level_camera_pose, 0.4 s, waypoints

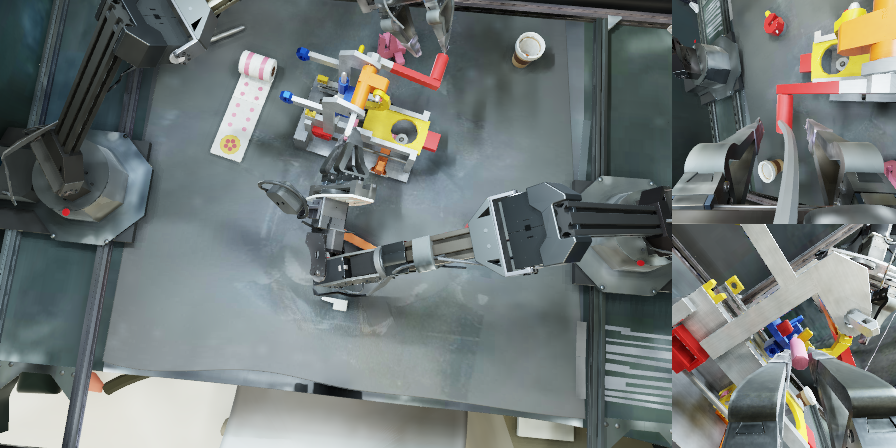R 30 781 289, 15 -11 98, 49 -86 -17, 11. L 145 716 403, 49 74 -46, -75 63 22, 37. Camera 919, 1 98 19, 100 -1 0
R507695322515489598549414483011 L536679351549574454425563522037

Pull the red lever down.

R508695323517487598559422479007
